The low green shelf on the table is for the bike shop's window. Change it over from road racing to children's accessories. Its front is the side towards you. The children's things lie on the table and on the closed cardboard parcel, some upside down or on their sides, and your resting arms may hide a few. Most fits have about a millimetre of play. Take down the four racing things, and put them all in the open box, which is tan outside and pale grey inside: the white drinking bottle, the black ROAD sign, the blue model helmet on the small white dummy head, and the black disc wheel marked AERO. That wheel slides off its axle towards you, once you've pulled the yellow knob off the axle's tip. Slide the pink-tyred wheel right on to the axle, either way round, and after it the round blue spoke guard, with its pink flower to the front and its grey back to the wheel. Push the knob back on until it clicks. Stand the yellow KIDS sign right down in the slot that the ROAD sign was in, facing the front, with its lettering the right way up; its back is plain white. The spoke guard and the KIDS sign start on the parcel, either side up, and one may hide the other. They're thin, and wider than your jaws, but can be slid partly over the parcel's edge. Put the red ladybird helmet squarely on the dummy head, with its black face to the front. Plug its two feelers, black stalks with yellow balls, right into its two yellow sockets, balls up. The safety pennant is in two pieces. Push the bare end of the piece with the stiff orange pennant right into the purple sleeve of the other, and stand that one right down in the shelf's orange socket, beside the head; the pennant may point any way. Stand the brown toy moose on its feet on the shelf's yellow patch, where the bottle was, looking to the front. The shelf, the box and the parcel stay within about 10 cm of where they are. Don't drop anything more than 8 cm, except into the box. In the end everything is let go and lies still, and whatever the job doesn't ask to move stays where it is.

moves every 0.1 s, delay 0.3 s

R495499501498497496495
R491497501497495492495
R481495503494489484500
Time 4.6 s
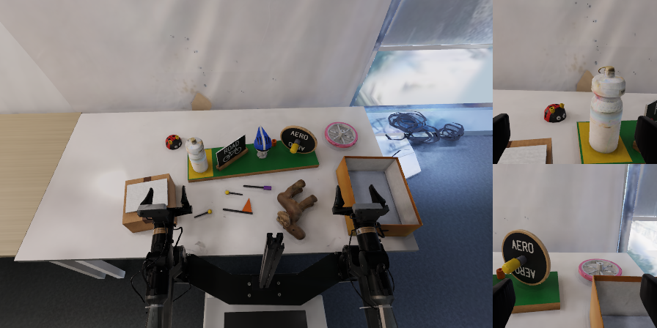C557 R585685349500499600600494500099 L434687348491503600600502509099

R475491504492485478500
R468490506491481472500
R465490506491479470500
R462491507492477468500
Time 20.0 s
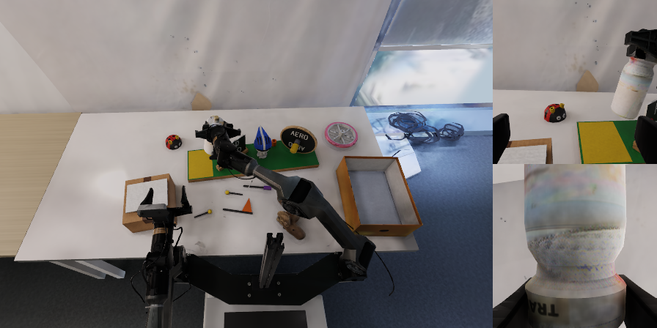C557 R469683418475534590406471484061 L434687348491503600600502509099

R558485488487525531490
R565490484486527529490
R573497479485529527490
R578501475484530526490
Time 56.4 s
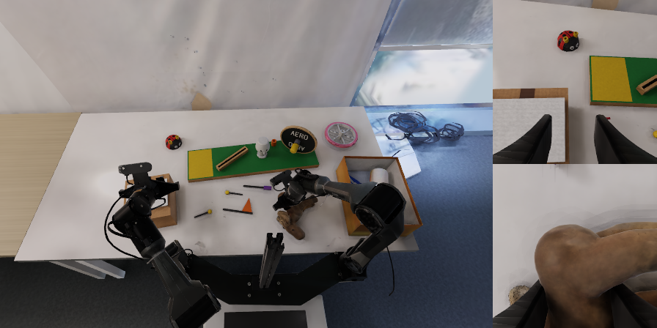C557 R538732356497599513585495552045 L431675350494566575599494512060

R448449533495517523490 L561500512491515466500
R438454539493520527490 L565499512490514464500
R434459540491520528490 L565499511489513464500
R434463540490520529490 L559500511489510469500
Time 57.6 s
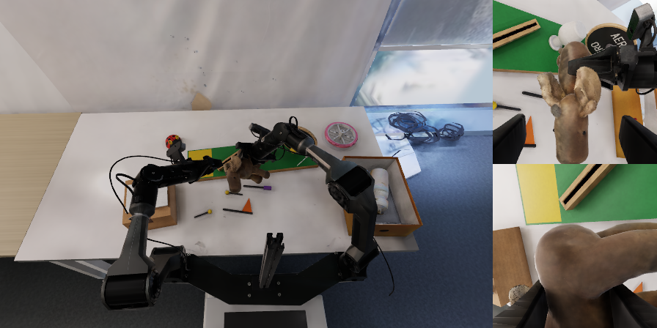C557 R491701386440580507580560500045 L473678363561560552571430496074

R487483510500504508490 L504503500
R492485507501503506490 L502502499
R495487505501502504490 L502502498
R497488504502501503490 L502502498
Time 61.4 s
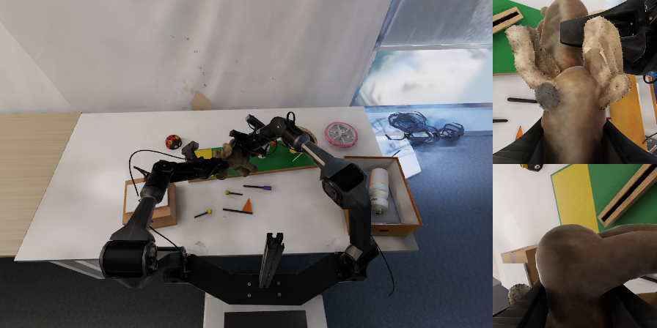C557 R485696391432573511572569494044 L479687369570555545567426488035

hold
R499500500499500501516
R499500500499500501516
R499500499499500500513
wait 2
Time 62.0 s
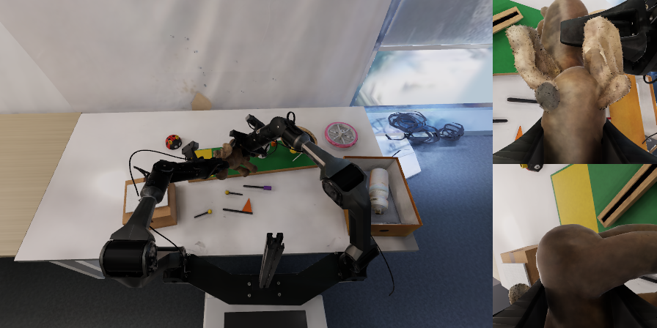C557 R485695391431572511572569493057 L479688369570556545567426488035

hold
hold
R510493499
R518484497
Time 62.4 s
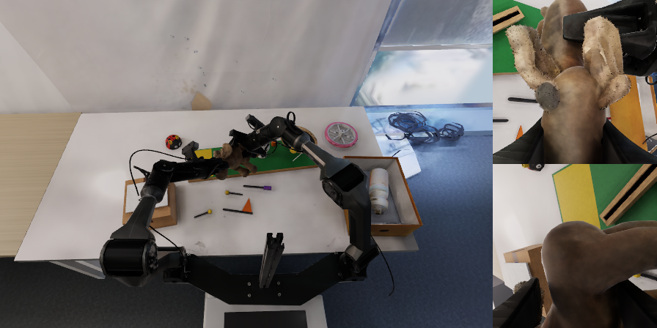C557 R484695391431572511572570493058 L479688369570556545567426488035

R528477496502500498500
R537472496503501496500
R547486500507506486500
R555501503510510476500
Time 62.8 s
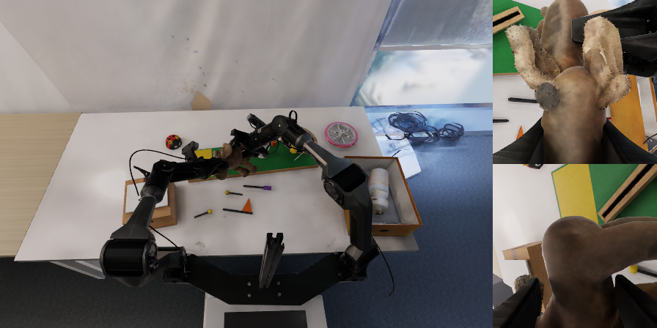C557 R489689390432572511572569494058 L479688369570556545567426488035

R559516508512515469500 L494501504500498506490
R560523510513517466500 L487502509501497512490
R558526511514519466500 L473503518502494522490
R557526513515520468500 L464503524503493529490
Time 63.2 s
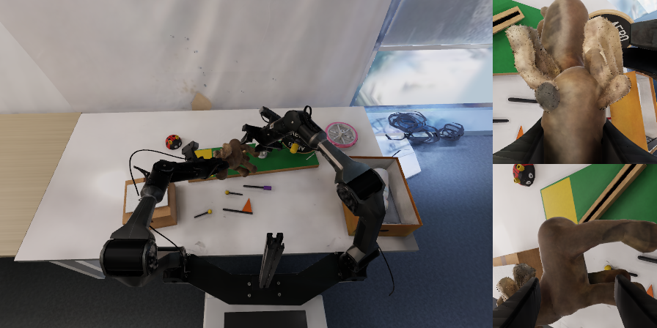C557 R507687391453584527586550493058 L478689369567558545569429489035

R557525515515522470500 L456505529504491534490
R557525515516523471500 L451507532503490537490
R553525515515522475500 L451509532504489536490
R549525515514520478500 L452509532504490534490
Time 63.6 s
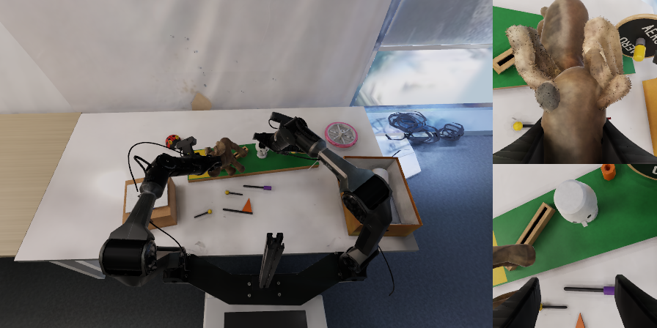C557 R523694394489589544596522480058 L468690374546573550587451491035

R538525516510515484500 L462512527504492527490
R531527516507511488500 L471514523504493521490
R521525514503506492500 L484515516504496513490
R515523513501502496500 L493515511503498506490
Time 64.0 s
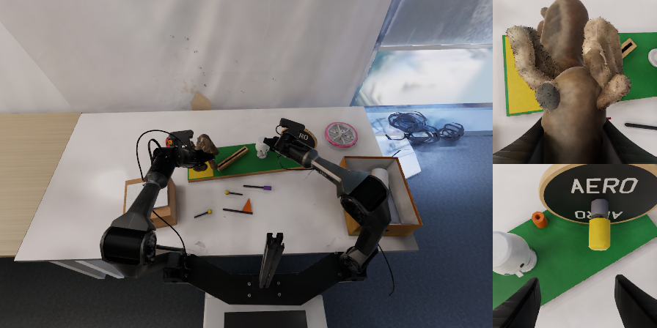C557 R539700399521579557592504461058 L452695383509584553599489499035

R510519511 L498513507502499502490
R508516508 L502510505
R507512505 L502506504
R506510503 L502503504
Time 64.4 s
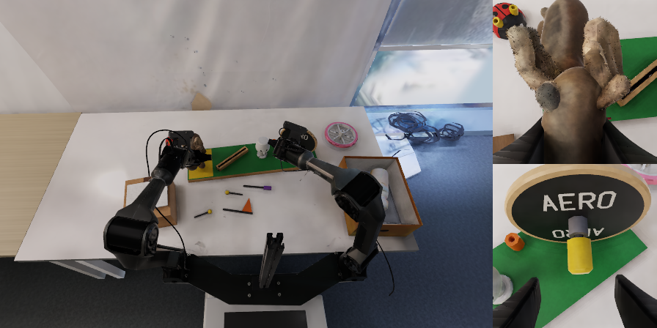C557 R543706403527576558590501456058 L447700386498583555600500502035

R506509501 L502501504
R506508501 L502500504
R506508501 L502500504
R506508501 L502500503
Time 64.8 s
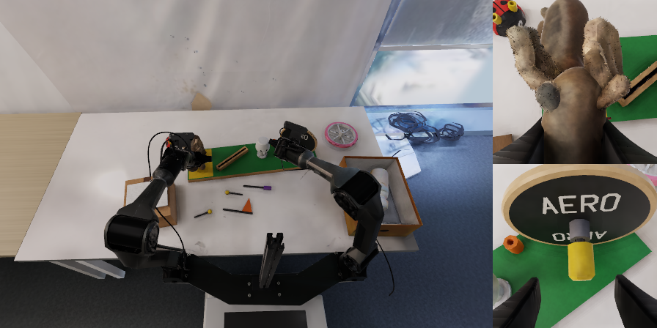C557 R543707404527576559590501457058 L447701386498583555600500503035

R504507500 L502500502
R502504500
hold
hold
